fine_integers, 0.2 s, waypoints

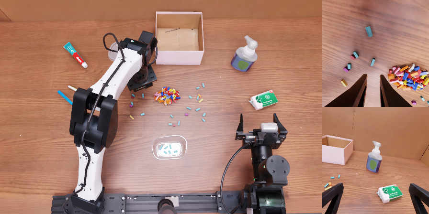R 242 -269 178, 99 -9 -10, -7 -98 21, 91. L 402 96 68, -2 0 -100, 38 -93 0, 19. Camera 24 31 909, 34 0 -94, -2 -100 0
24243,-26920,17813,21859,1347,19596,9100,40235,9633,6767,-30825,-6043,335,1861

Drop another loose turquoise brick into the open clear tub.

24243,-26922,17838,21851,1341,19607,9100,42863,10881,6205,-30365,-8254,179,1850
